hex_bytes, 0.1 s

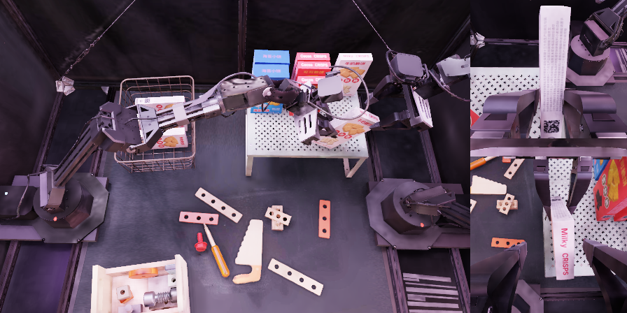R 306 629 418, -65 76 1, 1 0 100, 57. L 244 714 433, 83 55 -6, -4 -4 -100, 20. Camera 957, 1 90 44, 100 -1 0

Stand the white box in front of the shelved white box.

80080080080080080000E7F18098098048047F6FFF
